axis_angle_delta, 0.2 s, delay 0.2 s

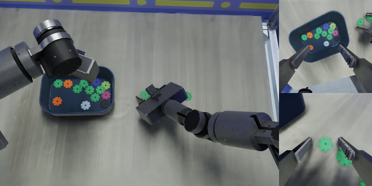R 488 -23 21, 54 45 -71, 64 -77 0, 54. L 477 180 167, 10 -4 -99, -34 -94 0, 60. Camera 79 -16 1042, 37 1 -93, 3 -100 0

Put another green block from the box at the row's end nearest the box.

right position: -0.5 -1.1 4.6; rotation: 0.04 0.20 -0.98 2.2; gripper: 5.4
left rotation: -0.53 0.44 -0.73 0.2; gripper: 5.9
